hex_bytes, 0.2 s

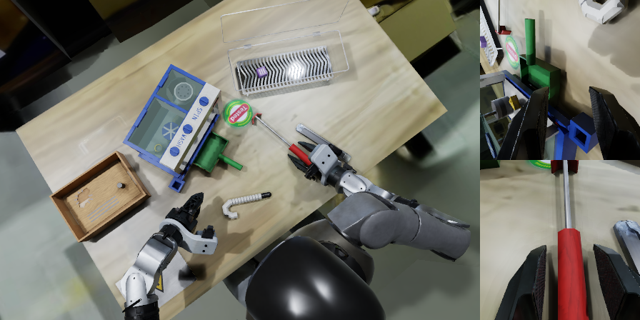R 137 825 155, -69 41 59, 65 0 76, 35. L -89 779 28, 40 66 63, -27 74 -61, 30. Camera 835, 0 99 16, 100 0 0

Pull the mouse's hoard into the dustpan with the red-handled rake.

80080080080080F7FC8FE8008008008008008009CB
